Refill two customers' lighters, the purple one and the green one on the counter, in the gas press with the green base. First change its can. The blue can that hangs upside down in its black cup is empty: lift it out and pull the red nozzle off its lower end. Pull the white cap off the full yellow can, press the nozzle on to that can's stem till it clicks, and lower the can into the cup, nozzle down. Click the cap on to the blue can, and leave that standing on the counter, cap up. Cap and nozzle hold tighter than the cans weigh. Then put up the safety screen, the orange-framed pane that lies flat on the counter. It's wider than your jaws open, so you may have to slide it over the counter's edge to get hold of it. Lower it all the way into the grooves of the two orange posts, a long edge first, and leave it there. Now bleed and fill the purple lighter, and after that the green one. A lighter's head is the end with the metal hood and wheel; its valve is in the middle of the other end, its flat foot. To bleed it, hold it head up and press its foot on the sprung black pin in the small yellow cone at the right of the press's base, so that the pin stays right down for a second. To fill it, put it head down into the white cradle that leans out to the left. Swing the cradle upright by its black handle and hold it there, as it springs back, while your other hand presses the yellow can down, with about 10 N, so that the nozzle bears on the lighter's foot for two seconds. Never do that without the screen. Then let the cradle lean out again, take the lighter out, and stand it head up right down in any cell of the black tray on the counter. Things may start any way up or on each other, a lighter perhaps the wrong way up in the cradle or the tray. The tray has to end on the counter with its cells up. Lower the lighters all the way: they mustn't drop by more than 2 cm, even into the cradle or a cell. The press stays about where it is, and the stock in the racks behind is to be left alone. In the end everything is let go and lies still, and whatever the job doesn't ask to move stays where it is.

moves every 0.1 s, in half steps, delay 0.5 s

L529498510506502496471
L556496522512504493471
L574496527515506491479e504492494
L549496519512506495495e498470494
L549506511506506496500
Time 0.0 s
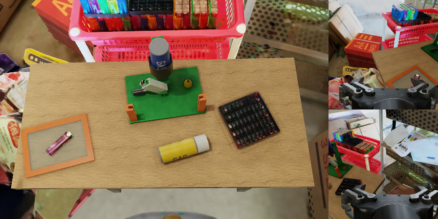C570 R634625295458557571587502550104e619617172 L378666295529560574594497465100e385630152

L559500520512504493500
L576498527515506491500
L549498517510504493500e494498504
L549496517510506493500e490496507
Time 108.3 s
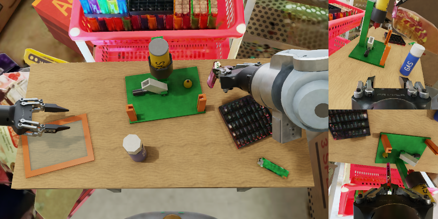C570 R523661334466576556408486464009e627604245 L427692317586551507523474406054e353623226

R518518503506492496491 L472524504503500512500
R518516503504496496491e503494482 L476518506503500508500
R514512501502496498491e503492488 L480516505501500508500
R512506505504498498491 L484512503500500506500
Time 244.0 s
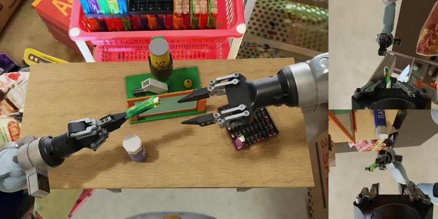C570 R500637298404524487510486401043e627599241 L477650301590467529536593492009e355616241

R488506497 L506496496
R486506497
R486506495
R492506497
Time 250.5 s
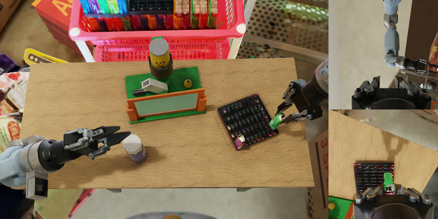C570 R561687309478597492534500406021e623584244 L474647294589457516545589493033e355620242

R506512500500500498490e490482507 L498504498
R506512500e489478509
R504504500
hold
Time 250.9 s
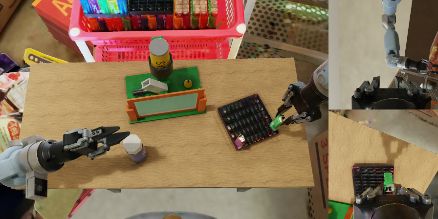C570 R562689309479597493534500406021e621581245 L474648294589457516545589493033e355620242

hold
hold
hold
hold
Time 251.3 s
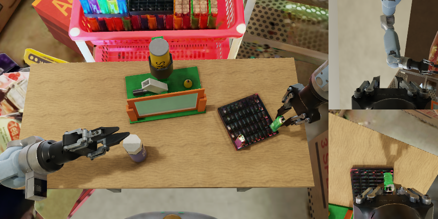C570 R563691308480598492534500406021e620579246 L473648294589457516545589493033e355620242

hold
R498508500
R496518498500502498490
R498518494
R501510492
R503504492
R505504488e497488492
R507502491e496486494
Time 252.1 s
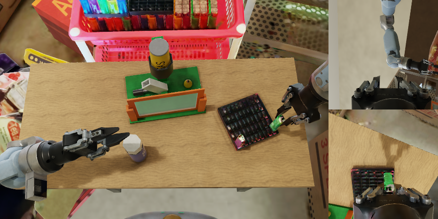C570 R563692309480598493533500406021e620579247 L473648294589457516545589493033e355620242

R508502497
R508502501
R508502503
R508504503
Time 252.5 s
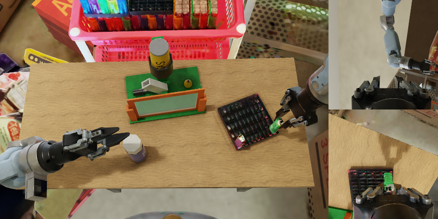C570 R563694307481598493533500406021e620579247 L473648294589457516545589493033e355620242

R506506502
R504508500e492488505
R504508500e490484507
R504506500
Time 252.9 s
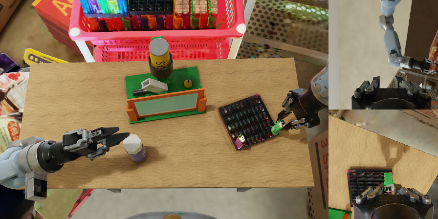C570 R564694307481598493534500406021e619578247 L473648294589457516545589493033e355620242

R502508502
R502506500
R502504500
hold
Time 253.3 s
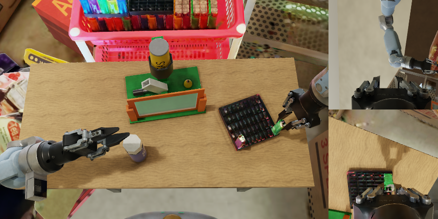C570 R565695307481598493534499406021e619577247 L473648294589457516545589493033e355620242

hold
R502506500
R502512500
R502510500
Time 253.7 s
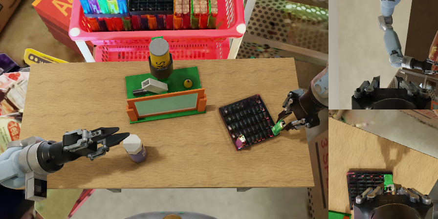C570 R565696307481598493533500406021e618576248 L473648294589457516545589493033e355620242

R502506500
hold
hold
hold
R502502500500500500523
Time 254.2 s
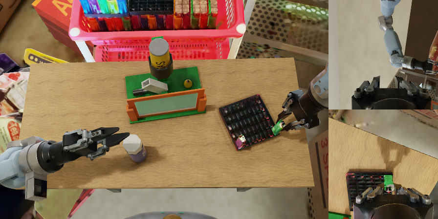C570 R565697307481598493533500406021e618576248 L473648294589457516545589493033e355620242

R502502500500500500523
R500502500500500500520
R500502500500500500507
hold
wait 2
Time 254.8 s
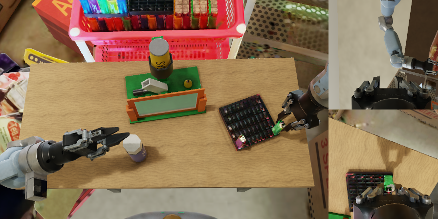C570 R565698307481598493534500406040e618577248 L473648294589457516545589493033e355620242

hold
R504458502
R506418502
R527410508
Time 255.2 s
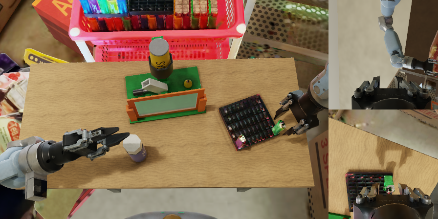C570 R565697307481598492534499406043e618576246 L473648294589457516545589493033e355620242

R549426507
R552454505e504484462
R538474506e495478478
R530484502
R522486501
R518490501
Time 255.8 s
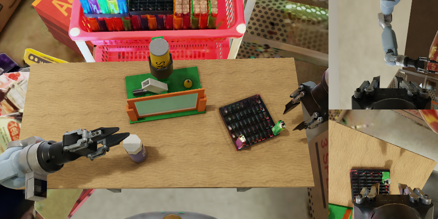C570 R571682307481598492534499406043e619573240 L473648294589457516545589493033e355620242

R514492501e490480495
R512492501e486474499
R514492501
R512494501
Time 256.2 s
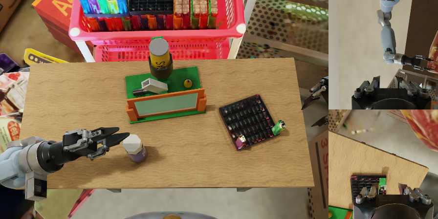C570 R577678308481598493534500406043e619571237 L473648294589457516545589493033e355620242

R512492501
R508494499e488480499
R504496500e488480501
R504498500
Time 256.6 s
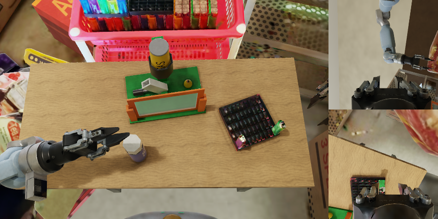C570 R579677308481598493534500406043e618569236 L473648294589457516545589493033e355620242

hold
hold
hold
hold
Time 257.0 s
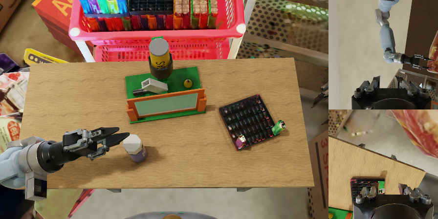C570 R581677308481598493534500406043e617568235 L473648294589457516545589493033e355620242

hold
hold
hold
hold
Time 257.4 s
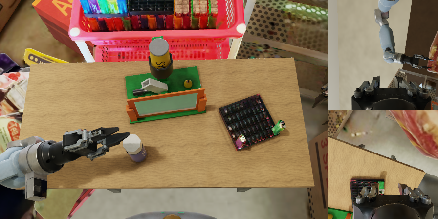C570 R581677308481598493534499406043e617567236 L473648294589457516545589493033e355620242

hold
hold
hold
hold
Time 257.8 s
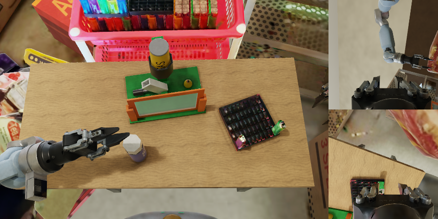C570 R581677308481598493534500406043e617567235 L473648294589457516545589493033e355620242

done
